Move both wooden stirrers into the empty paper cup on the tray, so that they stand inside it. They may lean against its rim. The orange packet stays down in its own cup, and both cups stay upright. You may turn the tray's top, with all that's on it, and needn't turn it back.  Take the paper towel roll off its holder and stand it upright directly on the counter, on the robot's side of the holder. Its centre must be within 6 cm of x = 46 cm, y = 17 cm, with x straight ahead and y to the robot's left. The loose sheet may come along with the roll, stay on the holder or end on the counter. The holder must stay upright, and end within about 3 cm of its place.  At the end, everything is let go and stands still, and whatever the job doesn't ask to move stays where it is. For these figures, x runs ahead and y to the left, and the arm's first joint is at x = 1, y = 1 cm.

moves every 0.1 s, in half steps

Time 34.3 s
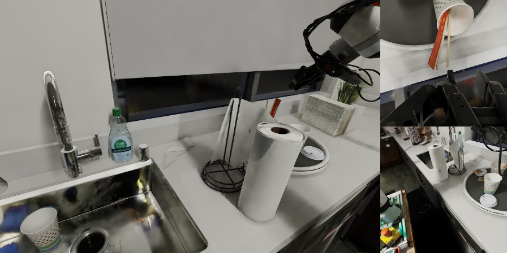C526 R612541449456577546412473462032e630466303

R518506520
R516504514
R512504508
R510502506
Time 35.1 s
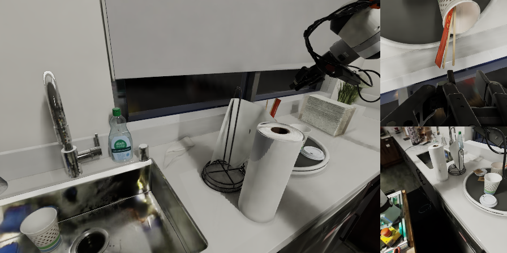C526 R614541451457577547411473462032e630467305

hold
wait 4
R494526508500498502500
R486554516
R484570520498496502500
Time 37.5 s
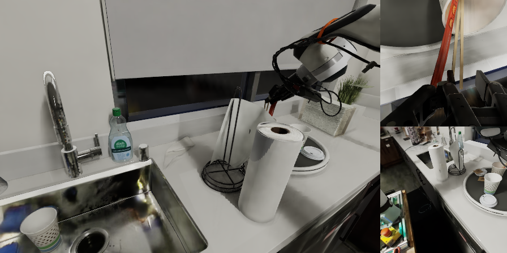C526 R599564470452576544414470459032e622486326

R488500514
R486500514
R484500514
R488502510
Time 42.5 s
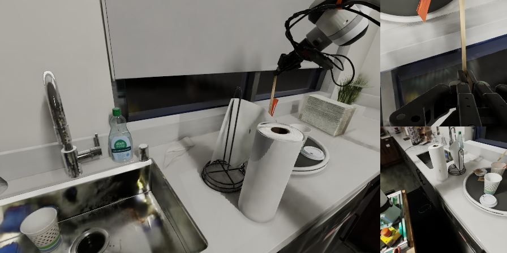C526 R600531473453576544414469460005e626482324

hold
hold
hold
hold
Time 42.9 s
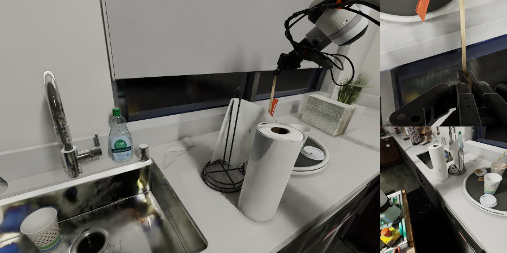C526 R600531472453576544414470460005e626482323

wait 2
R522496480504500500495
R544490460508500498495
R562486440512498498495
R550486442510498498495
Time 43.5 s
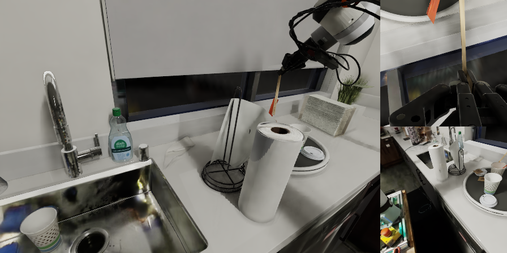C526 R606530471454576546413472460005e627479321

R550484428512496498495
R549484420514496498495
R557486410516496496495
R541492422512496498495
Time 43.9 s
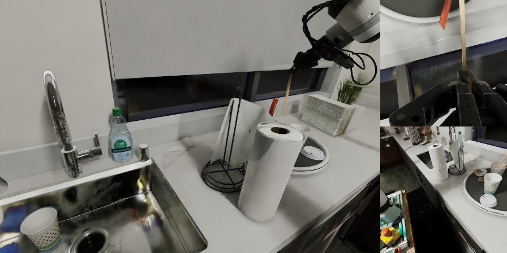C526 R614527464455574550412475459005e630472313

R543492418512496498495
R547492414514496496495
R555494410516496494495
R549522414514496496495
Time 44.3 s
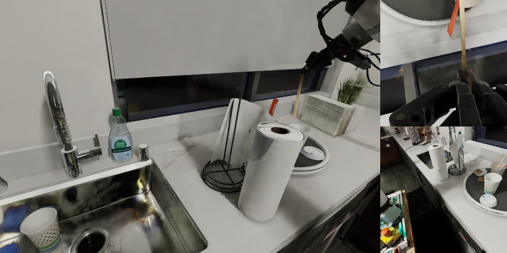C526 R623525456457573553412478458005e634466304

R537552422512496496495
R524566436510496498495
R510582454508498500495
R498588470508498500495
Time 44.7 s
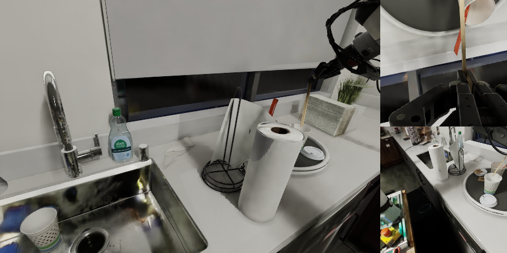C526 R628535449457572554412479457005e637463299

R492586478508498500495
R494584486508498498495
R498578492508498498495
R500570496506500498495
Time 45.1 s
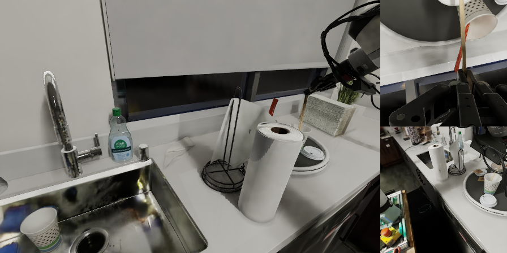C526 R626547447456572554413479456005e635464301

R502558498506500498495
R504548498506500496495
R504534498508500496495
R504528498508500498495
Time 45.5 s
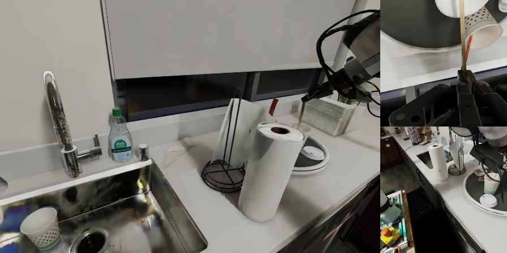C526 R626553447456572554413479456005e634466304

R504524496506500498495
R506524496506500498495
R506524496506500498495
R504526496506500498495
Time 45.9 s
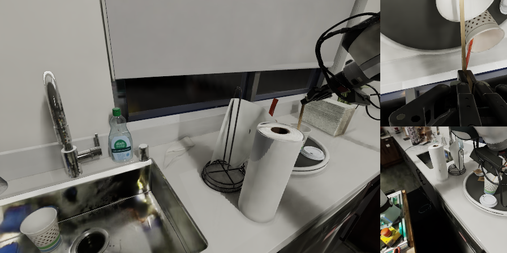C526 R626556447455571554413479456005e634466305

R504526496506502498495
R504520496506502496495
R504514496506500496495
R504508496506500498495
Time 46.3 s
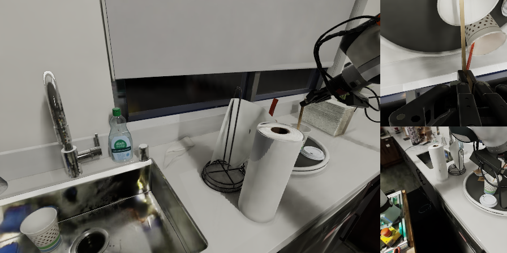C526 R626558447456572554413479456005e634467305

R506506496506500498495
R506506496
R504506496
R504506494
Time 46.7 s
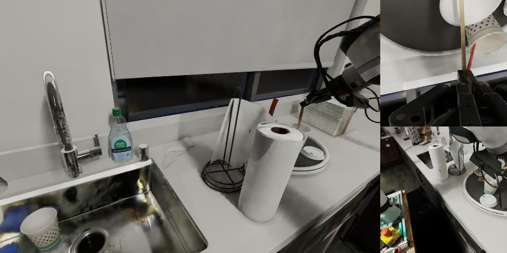C526 R627559447456571555413480456005e634467306

R502502494
R500498496
R500496496
R498494496
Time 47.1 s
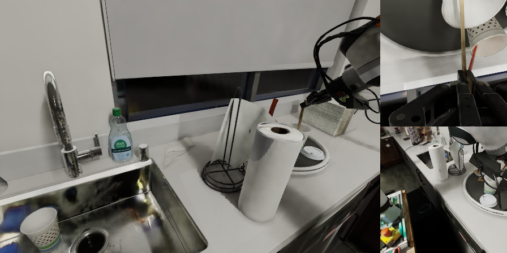C526 R627559447457571556412481456005e634467306

R500494496
R500494496
R500496496
hold
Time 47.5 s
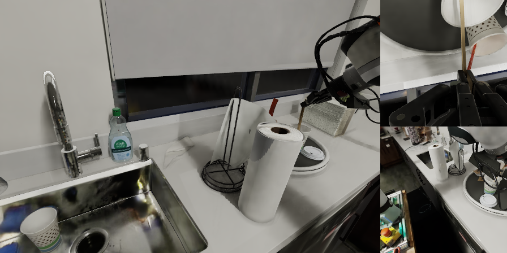C526 R627559446457570556412481456005e634467305

hold
hold
hold
hold
R498500502500500500525
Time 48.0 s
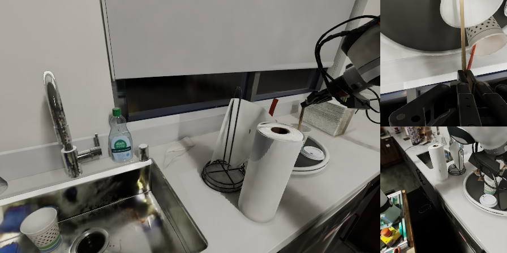C526 R627559446456570556412481456006e634466305

R500500502500500500525
R500500502500500500523
R500500502500500500514
R500500502500500500505
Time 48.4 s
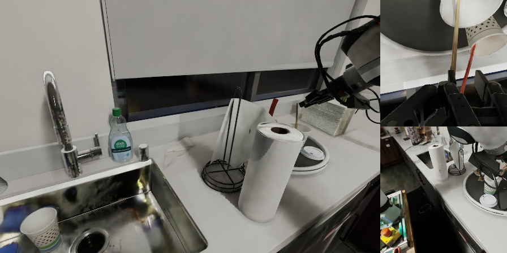C526 R627559446456570556412481456030e634466305

hold
hold
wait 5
R510484490
R520468476
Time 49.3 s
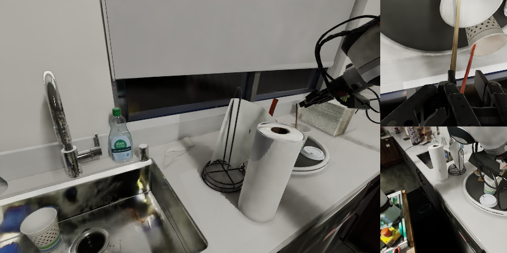C526 R627559446456570556412481456030e634466305

R536440456500500500524
R548416436498500500524
R553396416496500502540
R553386404496500504540
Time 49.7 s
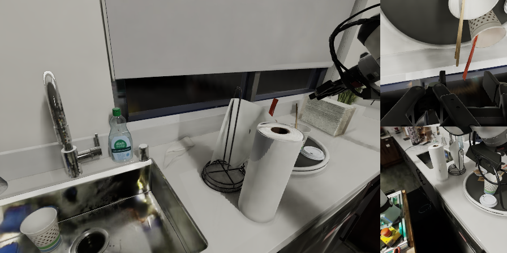C526 R633549443458570558412484455051e638463298

R533418418494500506536
R516456438494500506527
R500490458492500504518
R494512474492500502509
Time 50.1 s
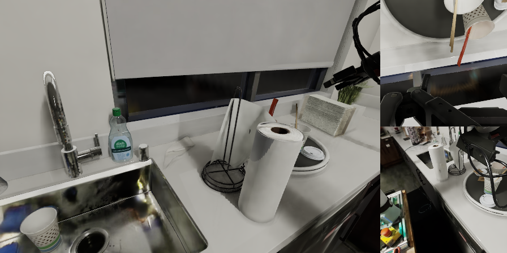C526 R638537434457569558412483455087e644459286

R494516484492500502500
R494512488492500502500
R496506492494500502500
R498500496
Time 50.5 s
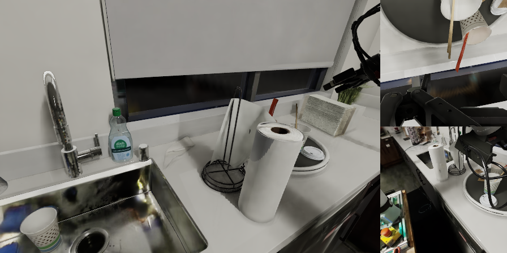C526 R638539432457570556412481456087e644459285

hold
hold
hold
hold
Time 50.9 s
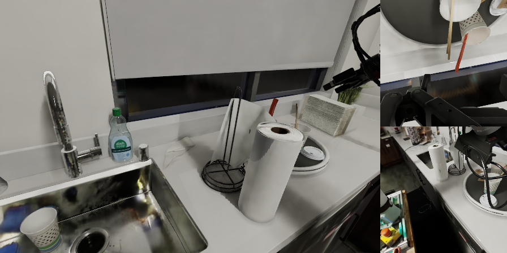C526 R638539432457571556412481456087e644459285

hold
hold
hold
hold
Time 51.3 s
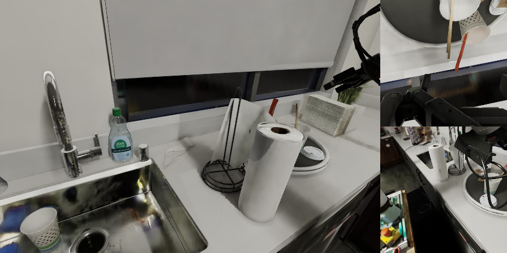C526 R638538432456570556412481456087e644458285

hold
hold
hold
hold
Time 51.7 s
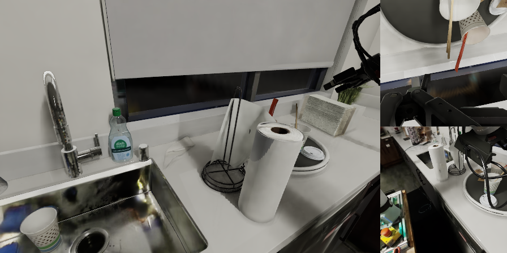C526 R638538432456570556412481456087e644458285

hold
hold
hold
hold
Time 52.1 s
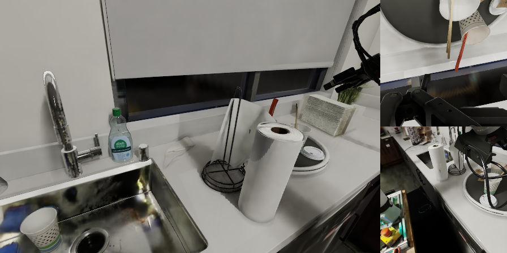C526 R638538432456570556412481456087e644458285

hold
hold
hold
hold
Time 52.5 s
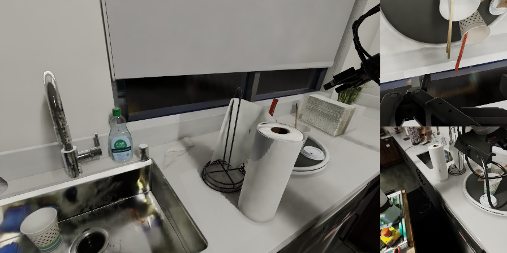C526 R638538432456570556412481456087e644458285

done
